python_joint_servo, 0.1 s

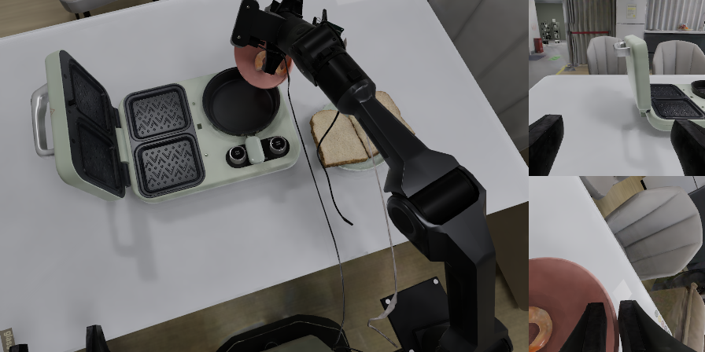R joints 17 129 -123 -16 33 -38, 630 -156 207, 83 7 -56, 51 -49 70, 8. L joints -1 -2 3 6 5 -6, 184 284 193, 100 -5 -4, -5 -100 -2, 83. Camera 139 1 760, 33 -10 -94, -28 -96 0
right.servo_j([0.291, 2.248, -2.153, -0.277, 0.569, -0.668])
right.gripper.move(0.008)
left.servo_j([-0.023, -0.027, 0.056, 0.103, 0.080, -0.100])
left.gripper.move(0.083)

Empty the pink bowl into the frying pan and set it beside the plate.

right.servo_j([0.317, 2.213, -2.091, -0.281, 0.378, -0.831])
right.gripper.move(0.000)
